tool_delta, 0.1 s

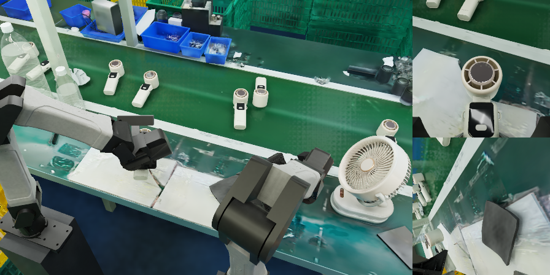R 102 723 532, -45 62 64, 34 78 -52, 73. L -188 755 648, -6 61 79, 100 4 5, 39. Camera 811, 0 71 70, 100 0 0

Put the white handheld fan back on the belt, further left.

R499498498501500499501 L518501493499504497461
